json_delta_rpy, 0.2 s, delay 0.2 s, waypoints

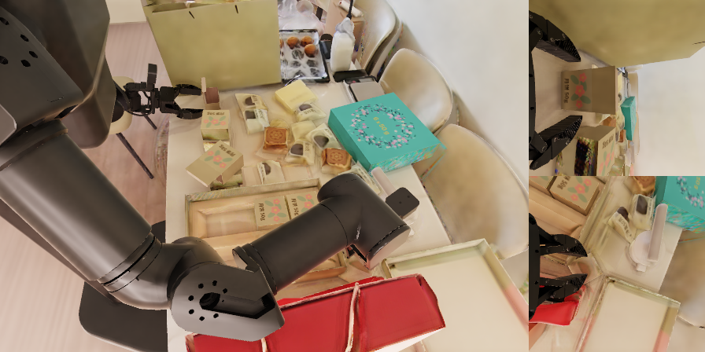R 523 -234 91, 29 14 -95, 40 -92 -1, 36. L 169 421 53, 97 3 -25, 3 -100 0, 103. Camera 243 -513 838, 9 59 -80, 99 -15 0

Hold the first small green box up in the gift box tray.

{"right": {"position": {"x": 11.6, "y": -3.8, "z": -20.0}, "rotation": {"roll": -1.0, "pitch": 0.5, "yaw": 7.8}, "grip": 0.26}, "left": {"position": {"x": 18.2, "y": -3.2, "z": -4.5}, "rotation": {"roll": -0.1, "pitch": 0.0, "yaw": -0.9}}}
